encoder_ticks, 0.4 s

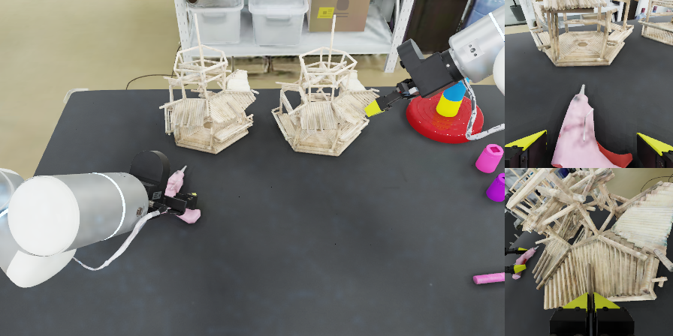R joints -24 -59 44 76 -42 33 -12, 771 -199 111, 6 74 -67, 64 -55 -54, 3. L joints -22 -62 55 100 53 117 -30, 628 219 17, 66 -25 -71, -35 -94 0, 84. Camera 94 41 690, 67 2 -74, 0 -100 -2
1775,1377,2546,2915,1572,2424,1910,3,1798,1340,2670,3191,2654,3376,1708,84

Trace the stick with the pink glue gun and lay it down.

1793,1373,2540,2891,1573,2391,1911,0,1798,1340,2670,3191,2654,3376,1708,85
